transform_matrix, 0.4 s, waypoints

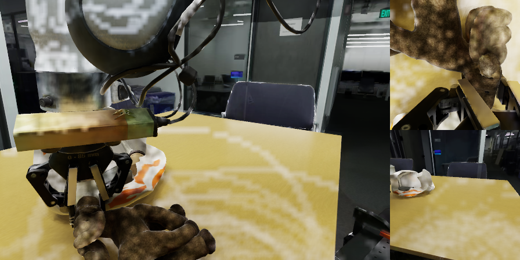R 378 495 48, 2 0 -100, 11 99 0, 33. Camera 21 543 275, 80 -54 -26, -55 -83 3
matrix: -0.994 0.111 0.018 0.378 0.111 0.994 0.001 0.495 -0.018 0.003 -1.000 0.048; gripper: 0.033

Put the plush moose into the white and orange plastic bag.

matrix: -0.957 0.275 0.093 0.377 0.272 0.961 -0.044 0.431 -0.102 -0.017 -0.995 0.145; gripper: 0.000
